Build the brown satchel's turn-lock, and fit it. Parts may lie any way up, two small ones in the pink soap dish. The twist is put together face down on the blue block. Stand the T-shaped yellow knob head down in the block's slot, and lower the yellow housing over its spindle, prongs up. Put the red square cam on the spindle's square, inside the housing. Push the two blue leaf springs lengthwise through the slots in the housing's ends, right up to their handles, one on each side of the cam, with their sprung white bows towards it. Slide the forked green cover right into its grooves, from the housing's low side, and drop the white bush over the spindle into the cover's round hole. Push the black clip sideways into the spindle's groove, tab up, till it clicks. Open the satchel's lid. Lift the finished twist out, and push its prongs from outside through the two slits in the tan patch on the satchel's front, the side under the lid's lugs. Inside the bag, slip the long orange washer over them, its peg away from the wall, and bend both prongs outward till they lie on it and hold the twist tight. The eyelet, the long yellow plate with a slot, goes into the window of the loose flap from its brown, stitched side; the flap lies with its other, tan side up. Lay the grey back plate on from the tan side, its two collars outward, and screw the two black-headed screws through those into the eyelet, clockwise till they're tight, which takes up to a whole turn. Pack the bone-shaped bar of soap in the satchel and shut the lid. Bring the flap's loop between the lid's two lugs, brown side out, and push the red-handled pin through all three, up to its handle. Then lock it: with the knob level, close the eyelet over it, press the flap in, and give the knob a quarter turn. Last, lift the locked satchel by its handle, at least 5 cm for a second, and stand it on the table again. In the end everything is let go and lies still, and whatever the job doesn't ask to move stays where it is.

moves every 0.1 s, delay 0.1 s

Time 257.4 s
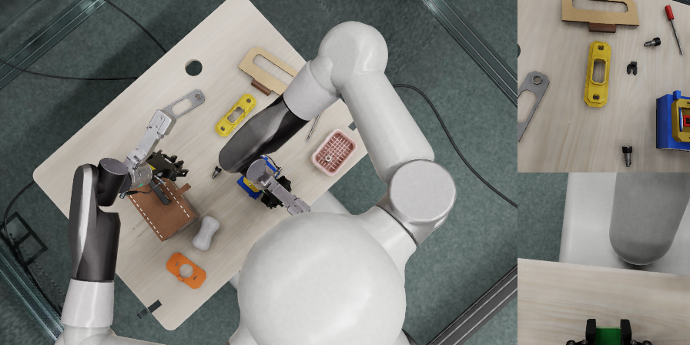C586 R523840256538586466433500426022e545734318 L456810280539589524579480442014e425743186

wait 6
R499501500
hold
hold
hold
hold
R498500501
R497500503
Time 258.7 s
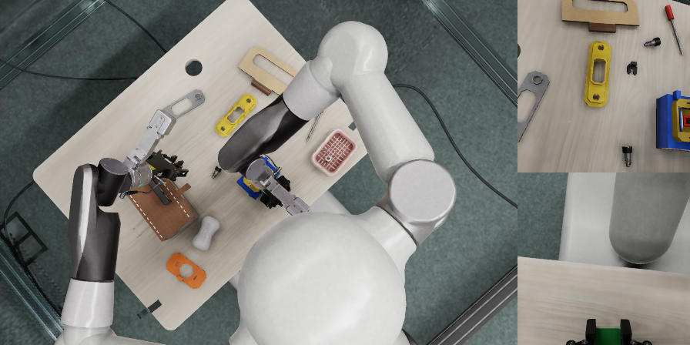C586 R522840256538586466433500426022e544734318 L456810280539589524579480442014e425743186

R495500505
R495500505
R496501504
R496501504
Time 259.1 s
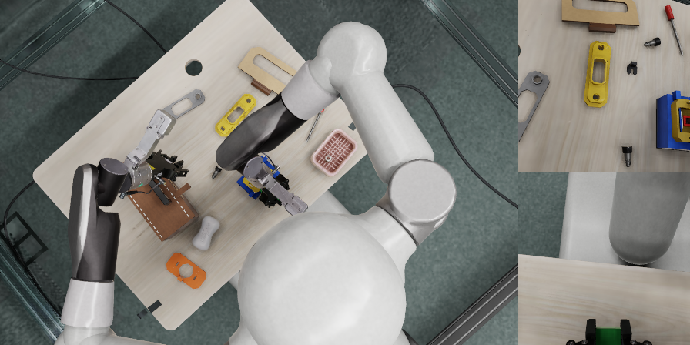C586 R521840257538586466433500426022e544734318 L456810280539589524579480442014e425743186

R498500502
R498500502
R499500502
R499500501
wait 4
R496500505
R493500508
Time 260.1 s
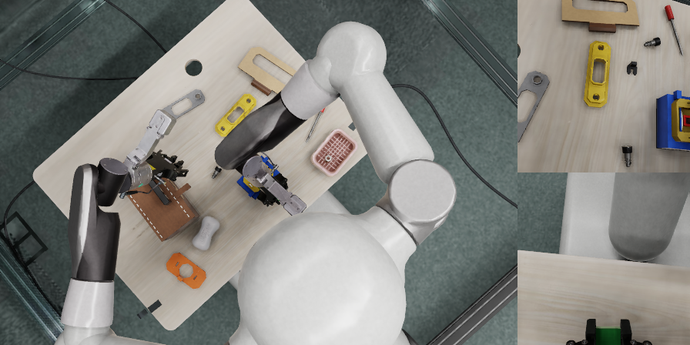C586 R520840257538586466433500426022e544733317 L456810280539589524579480442014e425743186

R490501509
R490501509
R491500509
R491500509
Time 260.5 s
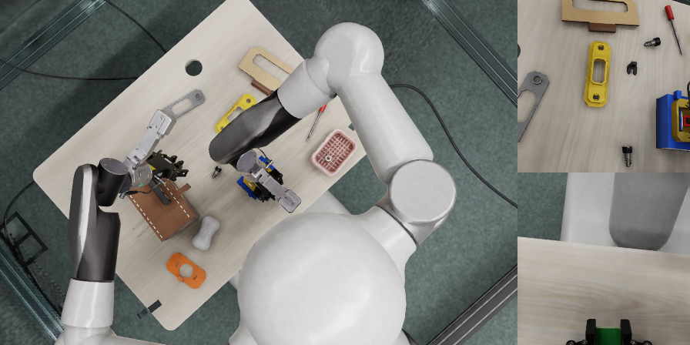C586 R517840261538586466433500426022e543733317 L456810280539589524579480442014e425743186

R495500505e493495498
R496500504e493495498
R495500505
R495500505
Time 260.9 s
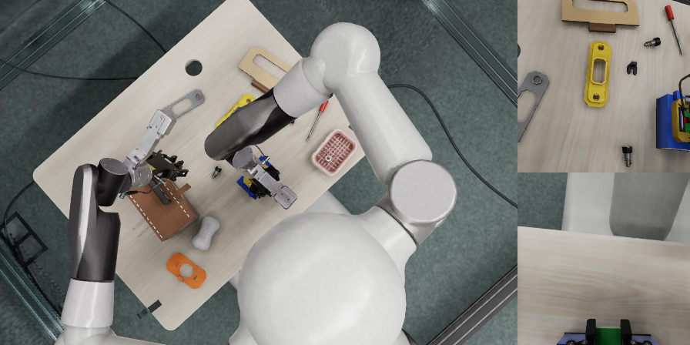C586 R515840263538586466433500426022e541732316 L456810280539589524579480442014e425743186

R496500504
R495500505
R495500504
R497500502
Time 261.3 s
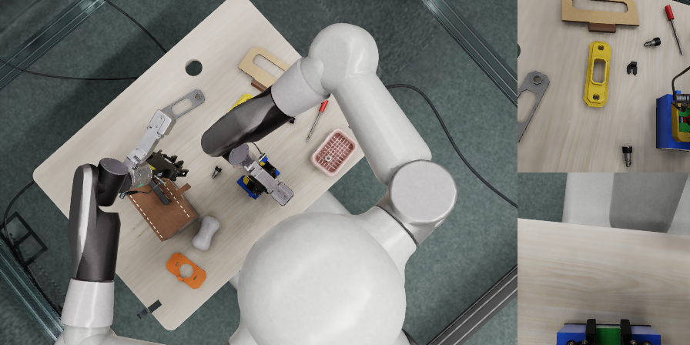C586 R513840264538586466433500426022e540732316 L456810280539589524579480442014e425743186

hold
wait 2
R500500501500500500514
R500500501500500500506
hold
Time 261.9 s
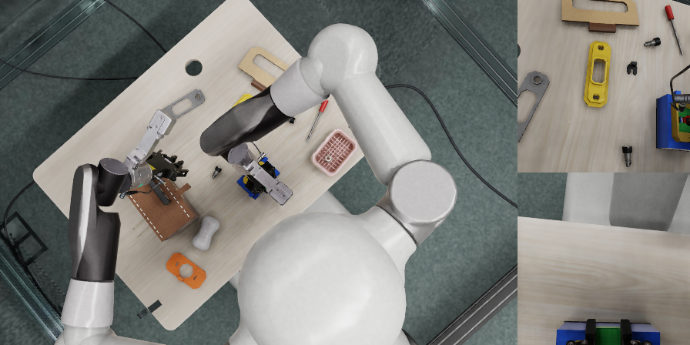C586 R512840265538586466433500426026e540732316 L456810280539589524579480442014e425743186

hold
hold
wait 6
R504490496
R507479493
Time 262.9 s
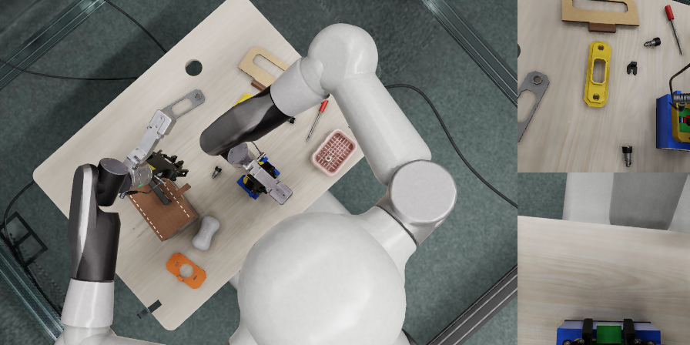C586 R513839265538586466433500426028e541731317 L456810280539589524579480442014e425743186

R517482502503500504500
R527491513506499508500
R530495514506499507500
R529498514506499507500
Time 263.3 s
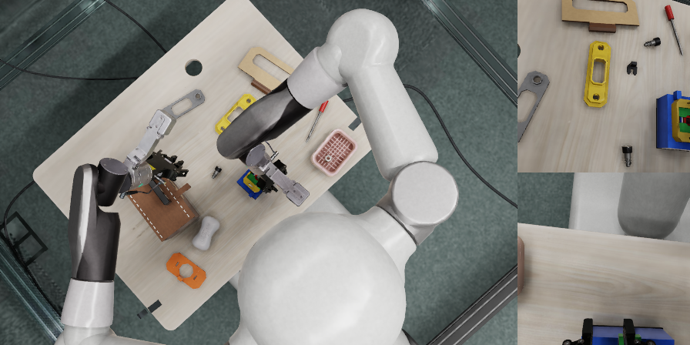C586 R520834267532590472434500425028e549725321 L456810280539589524579480442014e425743186

R529502516507498509500
R533503518507499509500e551499510
R522501510504500505500e539505506
R523502508504501505500
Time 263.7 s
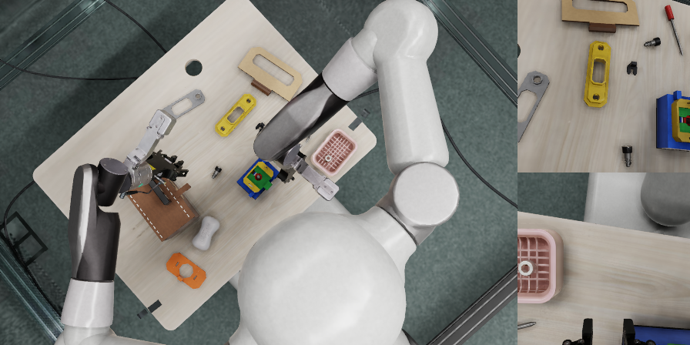C586 R531835274522596483437500423028e564722326 L456810280539589524579480442014e425743186

R526503513506499508500
R533503514506499508500
R522502510504500505500e546507495
R518501507503500504500e544510492
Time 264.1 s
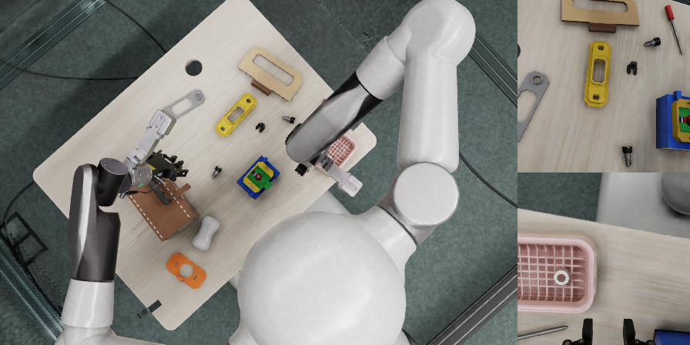C586 R540836280512599492439501421028e580722326 L456810280539589524579480442014e425743186

R517503506502501505500
R518502504502501504500
R515502504502500503500
R512501503501500502500e526505491
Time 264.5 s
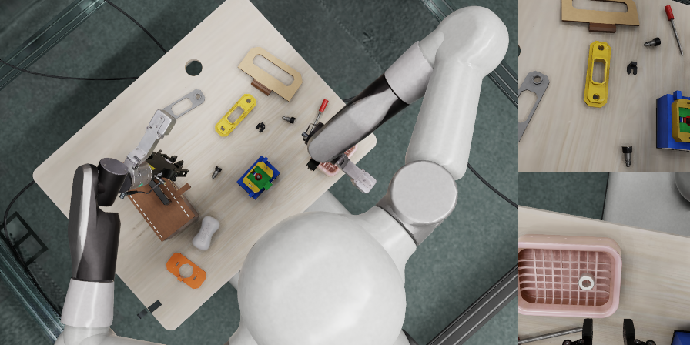C586 R546837284505600497439500421028e594723324 L456810280539589524579480442014e425743186

R510501502501500502500e524506490
R510502501
R509502500501500501500
R507501502501500502500
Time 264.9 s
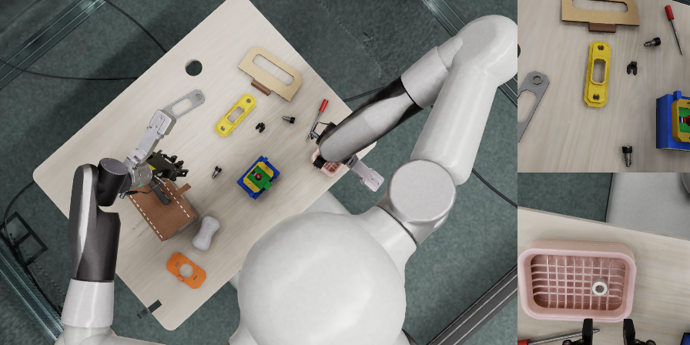C586 R549837286502600499440501420028e602724321 L456810280539589524579480442014e425743186

R508501501501500502500e516502492
R506501500e512503493
R504501497
R501501498
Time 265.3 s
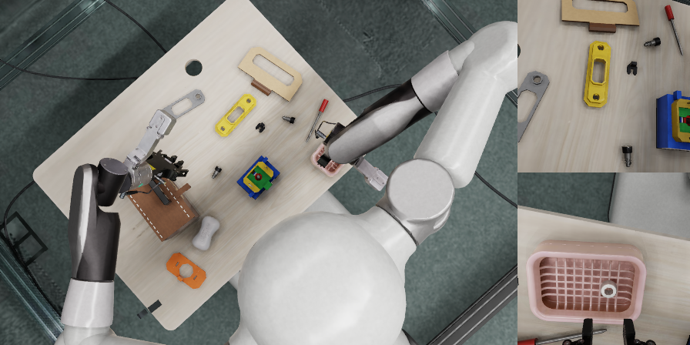C586 R551837287500600501440501420028e606724319 L456810280539589524579480442014e425743186

hold
hold
R504510497
R506518495
R507518494499499499500
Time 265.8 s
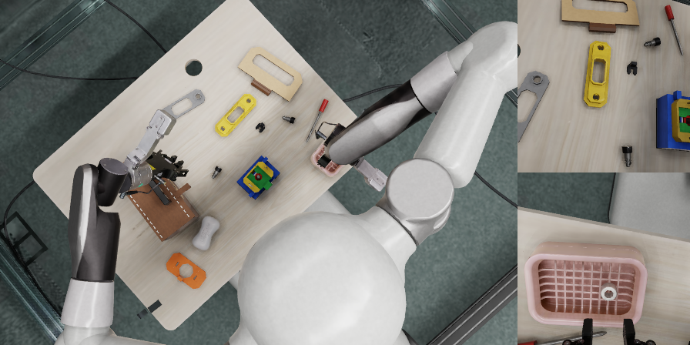C586 R552839287499600501440501420028e606725319 L456810280539589524579480442014e425743186

R505515495
R503513497
R502511497
R501508498e501507498
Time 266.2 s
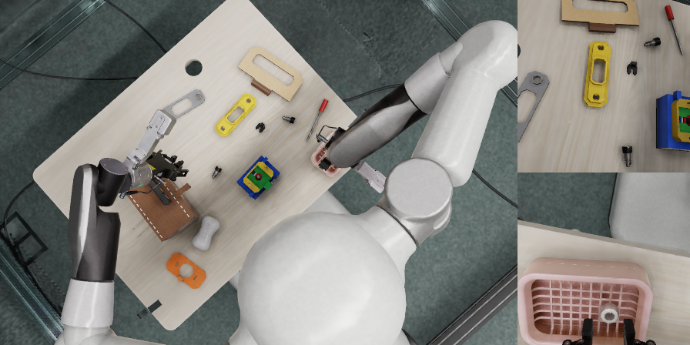C586 R553845286500600501440501420028e603728319 L456810280539589524579480442014e425743186

R501508498e502507498
R502508498
R502508499
R500508499
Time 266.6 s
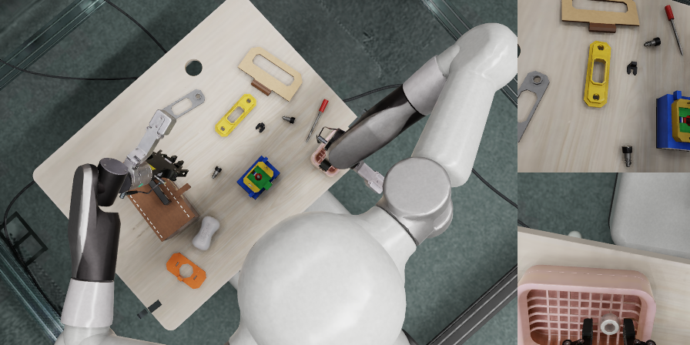C586 R554848285500600501440501420028e603730319 L456810280539589524579480442014e425743186

R500506499
R500503498499500500473
R500501499499500500473
R500501499500500500484
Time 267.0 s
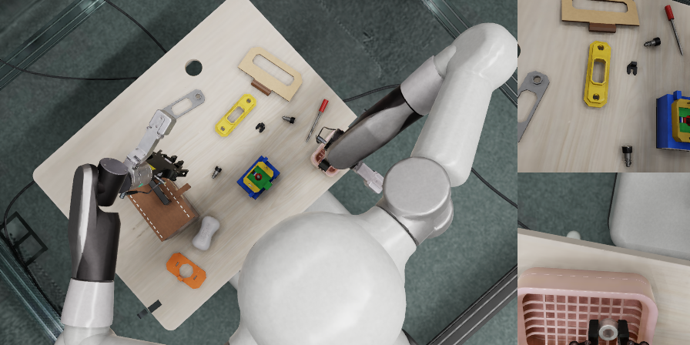C586 R553849285500600500440500420017e602731319 L456810280539589524579480442014e425743186

R500501499500500500484
R500500499500500500484
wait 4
R501490499
R501479499
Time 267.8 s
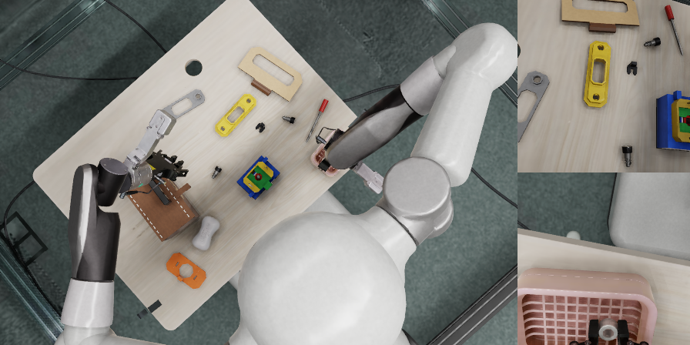C586 R554849285500600500441500420017e602731319 L456810280539589524579480442014e425743186

R484472497500495500490
R466470494500489501490
R458475492500487502490
R461481493500488501490
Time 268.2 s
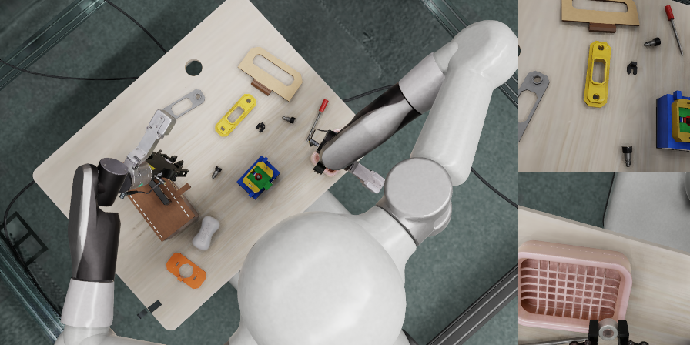C586 R547839282501600500448501414017e600729321 L456810280539589524579480442014e425743186

R464484493500489501490
R464484493501489501490
R465484493501488501490
R464484493500488501490
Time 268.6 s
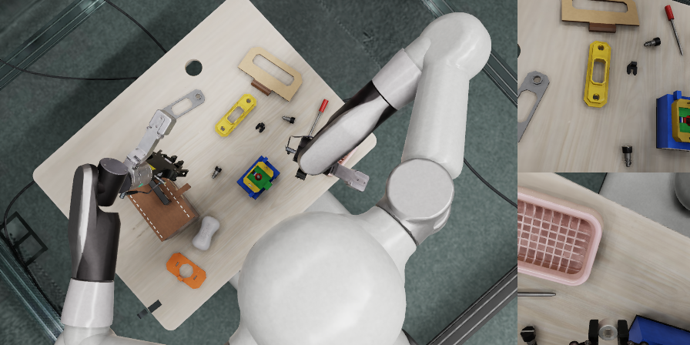C586 R534832279501600500462500407017e587730324 L456810280539589524579480442014e425743186

R464484494501489501490
R463484494501489501490
R464485493500488501490
R463488493501488501490
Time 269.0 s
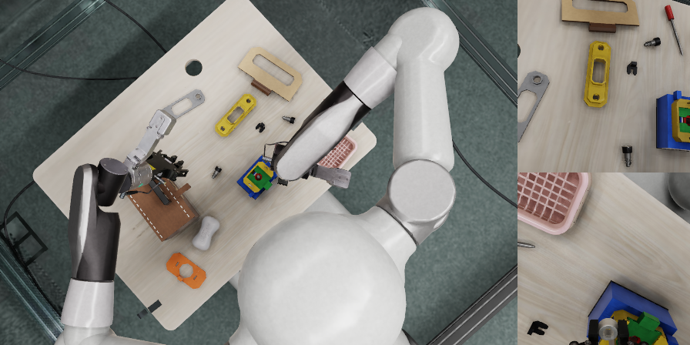C586 R521826275501600500478500402017e573729325 L456810280539589524579480442014e425743186

R463491493501489501490e456488497
R466493492500489501490e458485496
R477495497501492500490
R488506499501497500490
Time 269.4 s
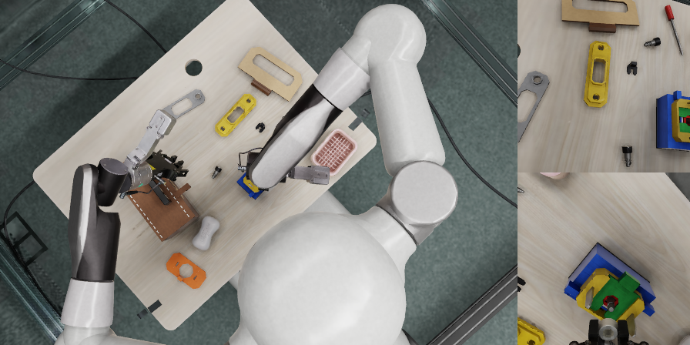C586 R508823272501600500493500400017e558726324 L456810280539589524579480442014e425743186

R494514500
R498516498499499500490
R499513498e492502498
R500511499e492500498
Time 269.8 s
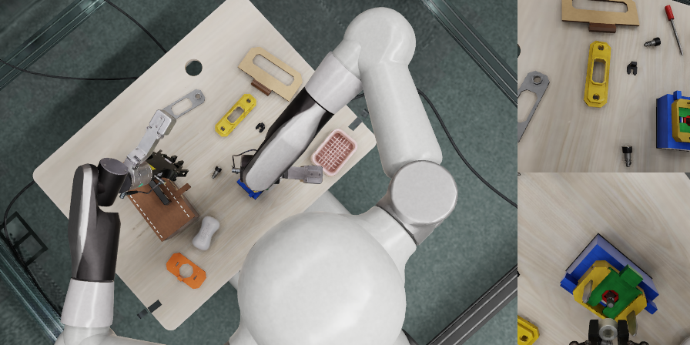C586 R506827272500600501495501400017e555728323 L456810280539589524579480442014e425743186

R498508501
R498507500500499500490
R499508499
R499508499
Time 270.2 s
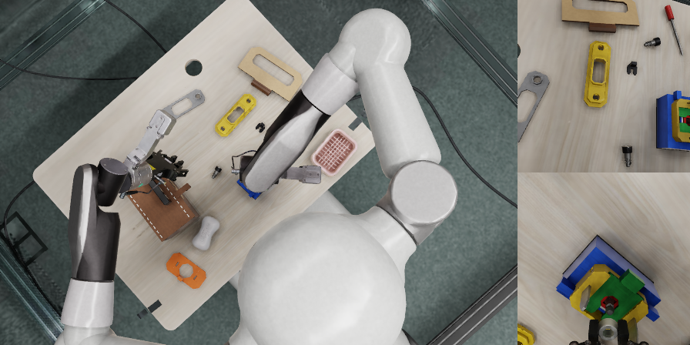C586 R505831272500600501496501400017e553728322 L456810280539589524579480442014e425743186

R499507499
R500504499
hold
hold
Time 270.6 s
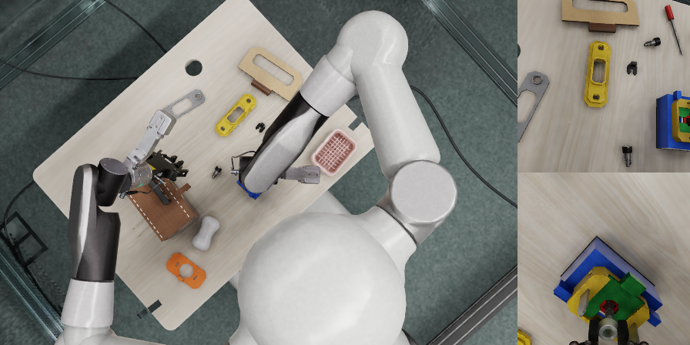C586 R505833272500600501497501400017e552729322 L456810280539589524579480442014e425743186

hold
R500503499
R501506499500501499490
R502507499
R501507500
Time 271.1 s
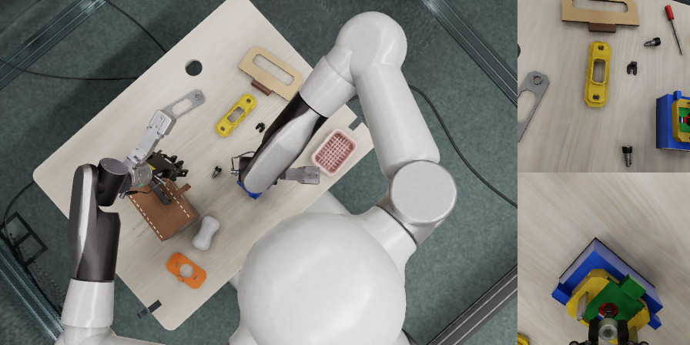C586 R505834271501600501496501400017e552730322 L456810280539589524579480442014e425743186

R500508500
R500506499
R501503500
hold
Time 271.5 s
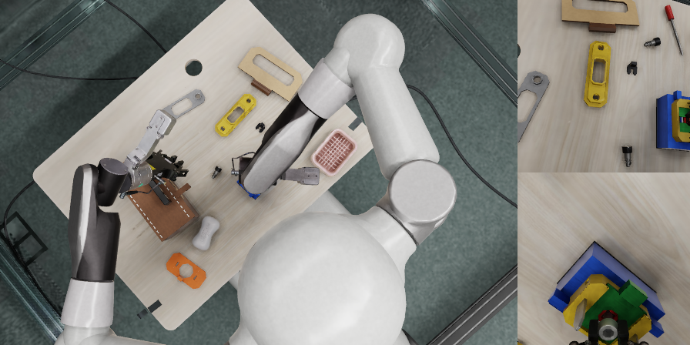C586 R505836271501600501496501400017e551732321 L456810280539589524579480442014e425743186

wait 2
R500503500
R500506500
R500505500
R500505500
